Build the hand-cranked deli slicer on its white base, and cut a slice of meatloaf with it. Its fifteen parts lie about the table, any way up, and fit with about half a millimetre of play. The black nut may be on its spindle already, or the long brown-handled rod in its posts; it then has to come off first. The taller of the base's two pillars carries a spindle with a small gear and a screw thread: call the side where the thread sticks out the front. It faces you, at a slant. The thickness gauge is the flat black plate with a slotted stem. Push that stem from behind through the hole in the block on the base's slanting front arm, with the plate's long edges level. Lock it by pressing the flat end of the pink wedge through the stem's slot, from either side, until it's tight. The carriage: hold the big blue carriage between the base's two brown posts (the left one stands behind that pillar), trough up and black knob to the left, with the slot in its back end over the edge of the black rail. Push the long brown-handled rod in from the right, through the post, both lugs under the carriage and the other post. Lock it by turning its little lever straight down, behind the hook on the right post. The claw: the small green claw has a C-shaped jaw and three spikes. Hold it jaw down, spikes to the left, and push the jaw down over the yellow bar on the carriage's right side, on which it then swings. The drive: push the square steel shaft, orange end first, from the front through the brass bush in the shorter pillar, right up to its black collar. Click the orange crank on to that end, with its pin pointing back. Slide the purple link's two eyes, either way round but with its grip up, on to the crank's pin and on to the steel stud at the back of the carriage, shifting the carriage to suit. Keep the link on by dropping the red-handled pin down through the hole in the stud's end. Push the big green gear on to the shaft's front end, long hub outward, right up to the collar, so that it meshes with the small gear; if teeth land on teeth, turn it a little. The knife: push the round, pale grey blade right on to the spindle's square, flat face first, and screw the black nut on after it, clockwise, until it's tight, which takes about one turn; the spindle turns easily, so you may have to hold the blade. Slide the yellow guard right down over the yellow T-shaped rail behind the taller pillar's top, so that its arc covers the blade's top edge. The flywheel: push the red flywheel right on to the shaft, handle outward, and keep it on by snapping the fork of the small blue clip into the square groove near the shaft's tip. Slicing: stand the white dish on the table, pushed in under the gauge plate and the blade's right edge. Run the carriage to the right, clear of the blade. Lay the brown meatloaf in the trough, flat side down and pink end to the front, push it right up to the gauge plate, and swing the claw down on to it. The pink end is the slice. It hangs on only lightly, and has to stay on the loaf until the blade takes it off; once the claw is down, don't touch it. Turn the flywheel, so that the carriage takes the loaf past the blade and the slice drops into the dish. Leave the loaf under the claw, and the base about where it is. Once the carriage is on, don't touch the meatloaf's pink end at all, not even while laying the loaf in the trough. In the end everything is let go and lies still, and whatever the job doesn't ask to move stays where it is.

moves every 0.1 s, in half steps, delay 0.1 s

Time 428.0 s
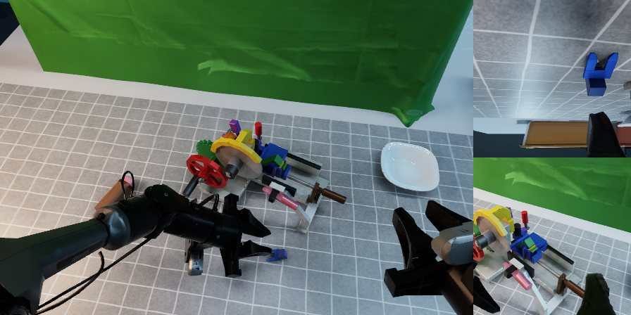C555 R555589295488536592598491517031 L515649310577563504497497600027

R542594452469516499500 L504504487494504499500
R533578458475512498500 L504504487494504499500
R516554473482506501500 L504504487494504499500
R505538483488502502500 L504506485494504499500
R498528490490500502500 L505506485496504499500
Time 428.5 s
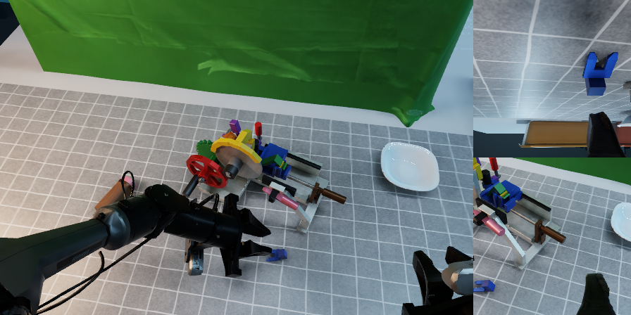C555 R564601288498549587599490508031 L515649310577563504497497600027

R494524491492498501500 L504504487496504499500
R493522493492498501500 L504504487496504499500
R491522493492498503500 L504504487496504499500
R491524493492498503500 L504504487496504499500
R493524493492498501500 L504504487
R493524493492498501500 L504504487496504499500
R493522493492498501500 L504502487496504499500
R493522493492498503500 L504502487
R493524493492498503500 L503502491
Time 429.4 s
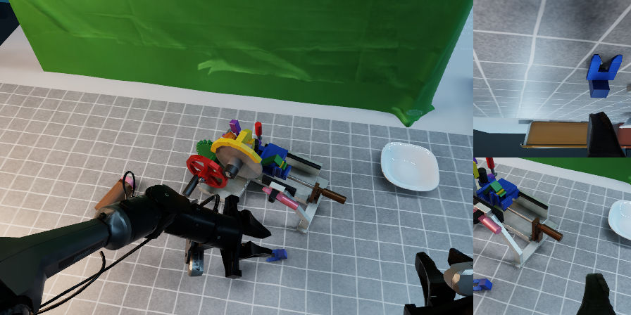C555 R564602288498549587599490507031 L516649309577563503498498600027

R491522493492498503500 L501502494
R491522493492498501500 L501502494
R491522493492498501500 L501500494
R493522493492498503500 L501500494
R493522493492498503500 L501500496
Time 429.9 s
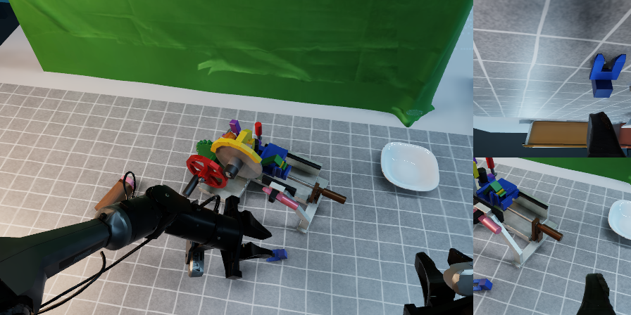C555 R564602288499549587599490507031 L516649309578563502498498600027

R491522493492498503500 L501502496
R491522493492498501500 L501502496
R493522493492498503500 L501502496
R493522493492498503500 L501500496
R491522493492498501500
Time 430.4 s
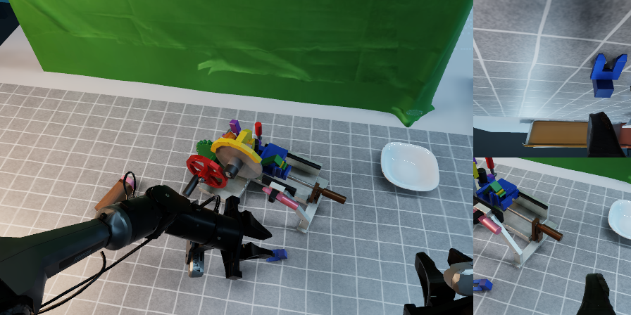C555 R564602288499549587599490507031 L516649309578563502498499600027

R491522493492498501500
R493522493492498503500
R493522493492498503500
R491522493492496501500
R491522493492498501500
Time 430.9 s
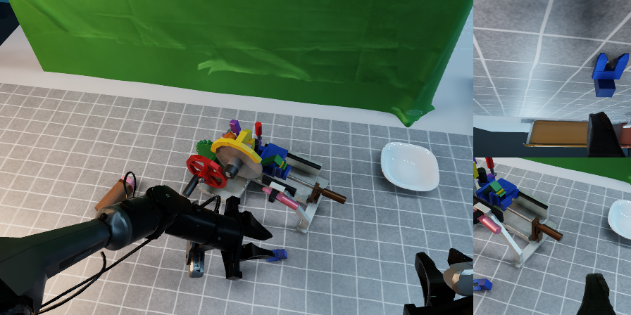C555 R564602288499549587599490507031 L516649309578563502498499600027

R493522493492498501500
R493522493492498503500
R493522493492498503500
R491522493492496503500
R491522493492498503500 L488478502
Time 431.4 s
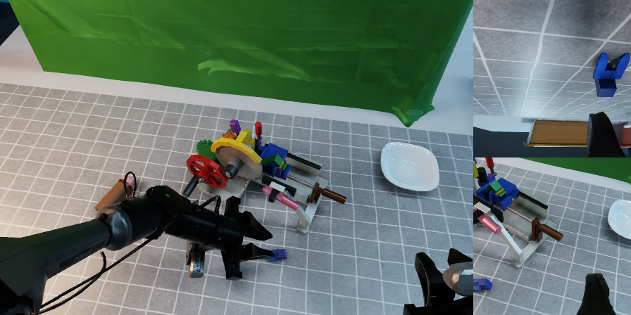C555 R564602287499549587599490507031 L516649308578563502499499600027

R491522493492498501500 L478456504
R493522493492498501500 L451468511519506513500
R493522493492498501500 L428488521539512528500
R493522493492498501500 L412514532556518539500
R493522493492498501500 L404532541563520546500
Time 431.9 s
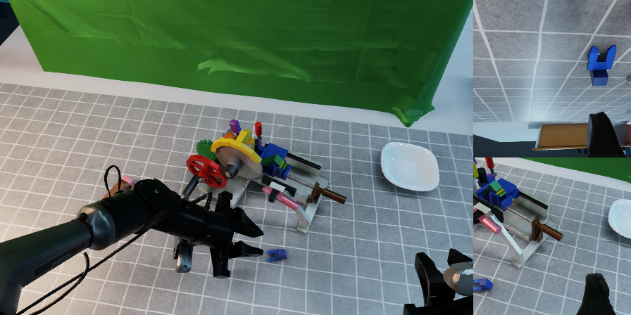C555 R564602287499549587599490507031 L510645308573568503505490599027

R493522493492498501500 L403532549567524547500
R493522493492496501500 L406524553569526547500
R493522493492496501500 L410512554569530547500
R491522493492496501500 L414502556571532546500
R491522493492498503500 L423494558571534545500
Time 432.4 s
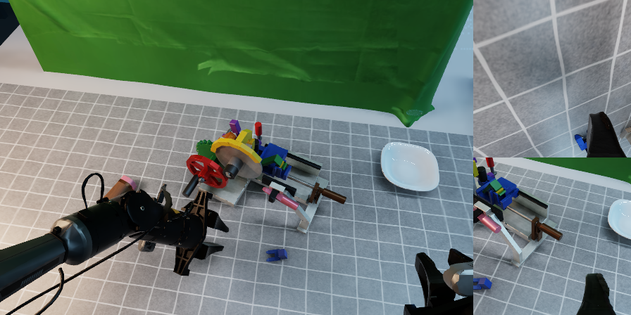C555 R564602287498549587599490508031 L491652315551583524534455582027

R491522493492498503500 L429488557570538543500
R491522493492498503500 L437482556568540541500
R493522493492498503500 L442478553568542541500
R493522493492498503500 L452476549568544541500
R493522493492498503500 L459474546566544539500
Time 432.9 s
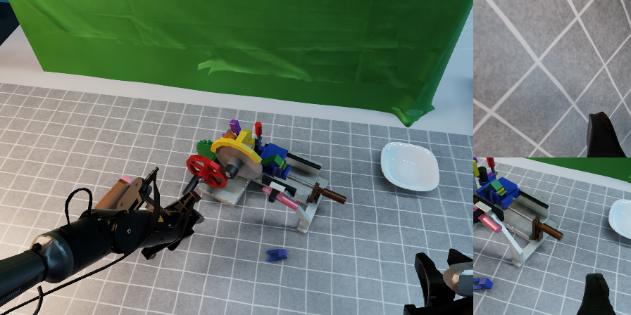C555 R564602287498549587599490508031 L479652323538581545568442545027

R491522493492498501500 L466472540566546539500
R493522493492498501500 L470470538566546539500
R493522493492498503500 L475470531564546542500
R493522493492498503500 L480466528564548542500
R491522493492498503500 L485464521564546542500
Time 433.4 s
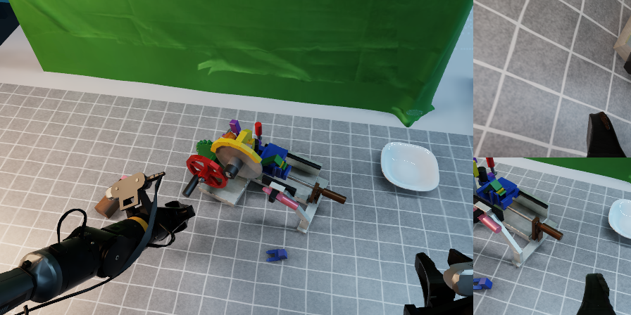C555 R564602287498549587599490507031 L473650327535570562590456499027

R491522493492498501500 L489462518562546542500
R491522493492498503500 L492460514560542540500
R493522493492498503500 L495460509557540537500
R493522493492498501500 L499462508550534532500
R491520493492498501500 L504466510545530527500
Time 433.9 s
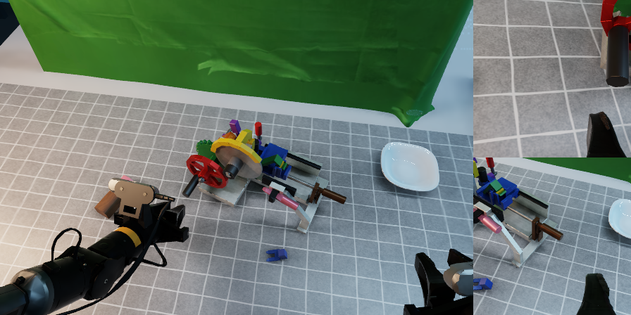C555 R564602287499549587599490507031 L471648328538559572592484465027

R491522493492498503500 L512476522533520517500
R493522493492498503500 L516488534523512506500
R493520495494498501500 L513494528514506502500
R491520495494496501500 L510488523510502498500
R491520493492498503500 L507480517510502498500
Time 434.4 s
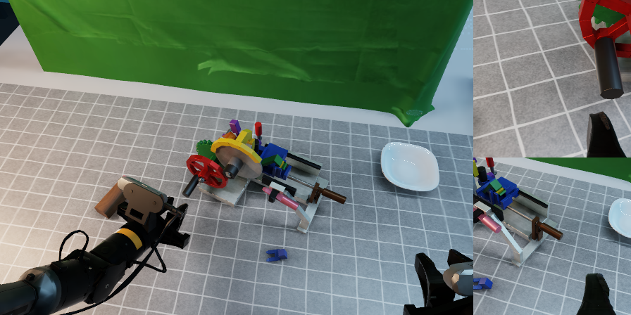C555 R564602287499550587599490507031 L472648330540553574588499453027

R491520493492498503500 L505478515510500496500
R491520495492498503500 L504480513510502496500
R493520495492498503500 L504480513510500496500
R493520493494498503500 L504480513510500496500
R491520493494498503500 L504480513510500496500
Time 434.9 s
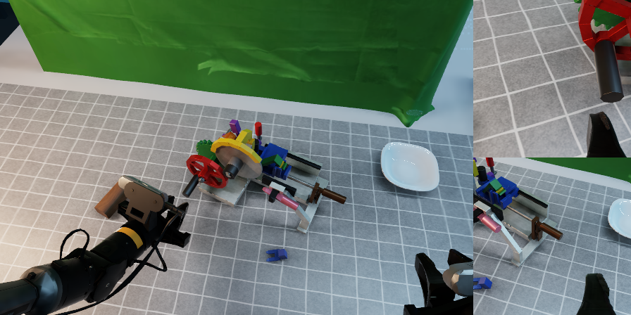C555 R564602287499550587599490507031 L472648330540553575588499453027

R491520495492498503500 L504482513510500496500
R491520495492498503500 L504480513510500496500
R491520495494498501500 L504480513510500496500
R491520493494498503500 L504480513510500496500
R493520495492498503500 L504480513510500496500
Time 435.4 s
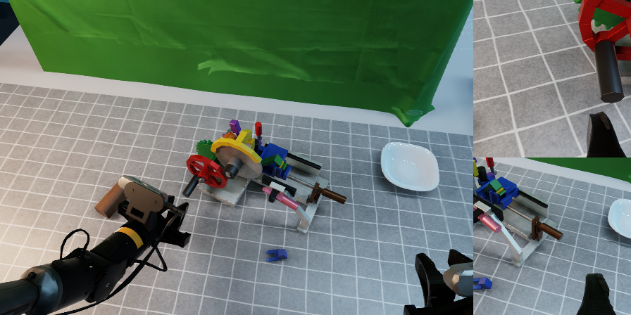C555 R564602287499549587599490507031 L473648331540553575588499453027

R493522495492498503500 L504480513510500496500
R491520495492496501500 L502480514510500496500
R491520495494498503500 L502480514510500496500
R491520495494498503500 L504484511508500497500
R491520495492498503500 L504486510506500499500
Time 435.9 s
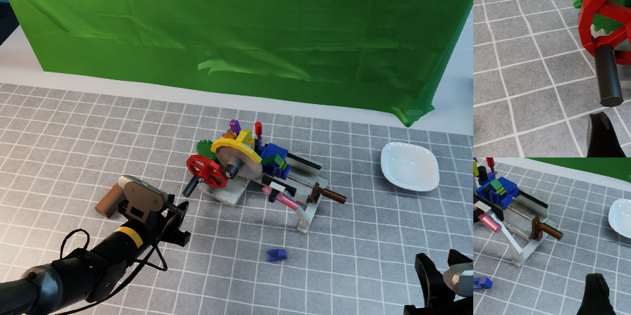C555 R564602287499549587599490507031 L473647331541552575588499453027

R493520495492498503500 L504486510
R493520495494498501500 L504486510
R491520495494498501500 L501488508
R491520495492498503500 L501490508
R491522495492498503500 L501490508
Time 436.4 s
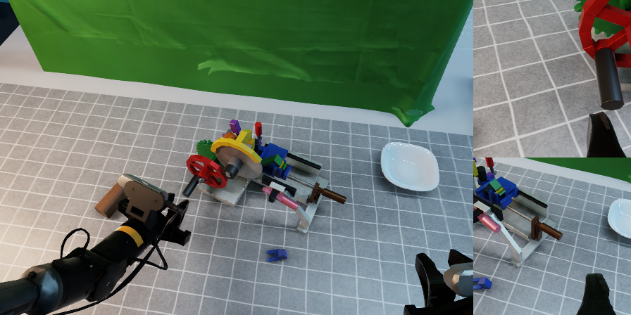C555 R564602287499549587599490507031 L473647331540551576588500453027

R491520495492498503500 L501490508
R491520493494496503500 L501490508
R491520493494496503500 L513498526
R491520495492496501500 L531520560
R491520495492498501500 L537530571
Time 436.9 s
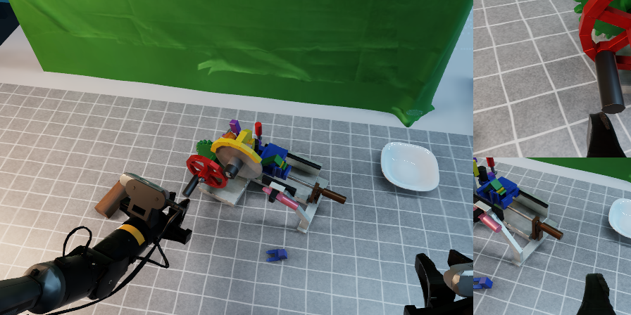C555 R564602287498550587599490508031 L474648335540552576588500453027

R491520495494498503500 L525520552
R493520495494498503500 L512504524
R491520495494498503500 L504492511
R491520495492498503500 L503490508
R491520495492498503500 L503490508
